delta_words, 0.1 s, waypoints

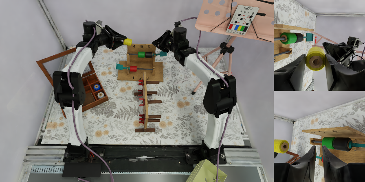R 106 657 687, -46 33 82, 70 71 10, 12. L -74 640 691, 73 28 62, 32 -95 5, 37. Camera 896, 1 87 50, 100 -1 0

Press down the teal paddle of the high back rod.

R right 35 down 58 away 2 tipnear 2 ccw 2 tipright 25 close 4 L left 16 down 26 away 23 cw 2 tipleft 9 close 16
